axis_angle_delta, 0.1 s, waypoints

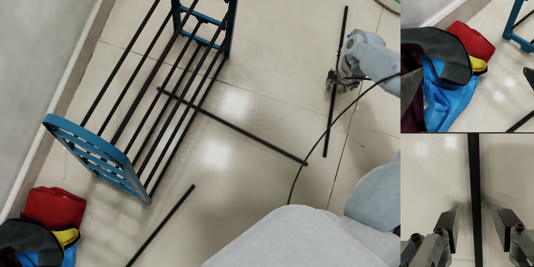R 302 -605 14, 1 0 -100, -74 -67 -1, 35. L 302 333 234, 77 -23 -59, -27 -96 1, 101. Camera 106 47 1455, 22 -16 -96, -59 -81 0

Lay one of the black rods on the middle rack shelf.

right position: 0.0 0.0 -0.6; rotation: -0.05 -0.38 0.92 0.6; gripper: 3.5
